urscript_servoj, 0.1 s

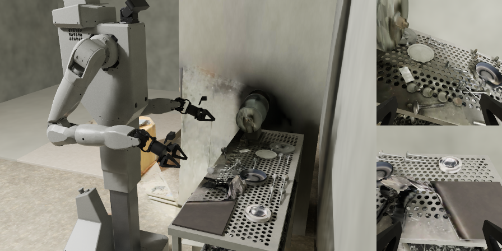R joints 32 -3 -3 125 -5 -27 -1, 438 -253 172, 92 -2 -39, -2 -100 0, 89. L joints -29 -7 8 -127 13 28 2, 452 250 205, 94 0 -33, 10 -96 27, 89. Torso joints -88. Base. Head 0 52. Camera 890 -1572 849, -29 90 -34, 95 30 0
servoj([0.5528, -0.0592, -0.0552, 2.1895, -0.0820, -0.4720, -0.0117]) # right
rq_move(2) # right
servoj([-0.5081, -0.1154, 0.1336, -2.2194, 0.2282, 0.4971, 0.0409]) # left
rq_move(3) # left
set_torso([-0.088])
set_base([0.000, 0.000, 0.0000])
set_head([0.0000, 0.9080])

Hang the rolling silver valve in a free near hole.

servoj([-0.5003, -0.0521, 0.1406, -2.2082, 0.2329, 0.5502, 0.1078]) # left
rq_move(115) # left
